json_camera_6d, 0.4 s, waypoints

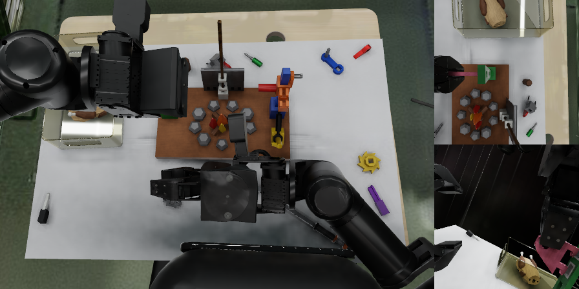R -107 69 699, -99 -1 13, 13 -17 98, 68. L -117 -74 701, 7 7 100, 100 3 -7, 6. Camera 821, -6 -29 -96
{"right": {"position": [-0.107, 0.069, 0.699], "rotation": [-0.010, -0.985, -0.172, 0.129, -0.172, 0.977], "gripper": 0.068}, "left": {"position": [-0.117, -0.074, 0.701], "rotation": [0.033, -0.997, 0.064, 0.997, 0.029, -0.068], "gripper": 0.006}}

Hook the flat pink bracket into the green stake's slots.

{"right": {"position": [-0.107, 0.069, 0.699], "rotation": [-0.009, -0.985, -0.173, 0.128, -0.172, 0.977], "gripper": 0.068}, "left": {"position": [-0.117, -0.078, 0.696], "rotation": [0.016, -0.998, 0.064, 0.997, 0.011, -0.081], "gripper": 0.000}}
